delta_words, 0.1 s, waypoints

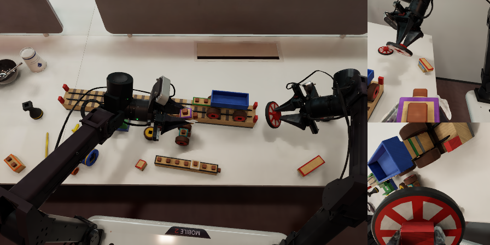R 290 667 352, -66 71 23, 52 66 -54, 26. L 6 584 301, 99 16 -5, -2 -21 -98, 31. Camera 878, 0 90 44, 100 0 0

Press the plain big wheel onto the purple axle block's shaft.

R left 28 up 22 near 2 tipaway 3 ccw 3 tipleft 6 close 26 L right 0 tipaway 0 close 31
